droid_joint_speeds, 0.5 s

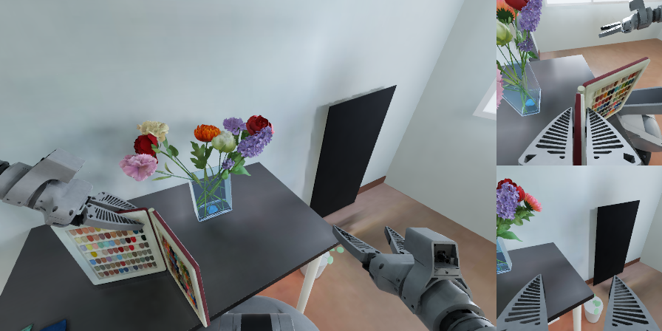R joints -143 5 8 -167 5 -25 6, 215 -258 197, 93 0 -36, -1 -100 -2, 119. L joints 156 79 -79 -104 -49 6 -73, 217 289 232, 18 -74 -65, -97 -23 0, 22. Base. Camera -117 23 602, 84 0 -54, 0 -100 0

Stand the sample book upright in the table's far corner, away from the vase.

[0.00, 0.00, 0.00, 0.00, 0.00, 0.00, 0.00, 0.01, -0.01, -0.01, 0.00, 0.00, -0.01, 0.00, -0.01, 1.00, 0.000, 0.000, 0.000]
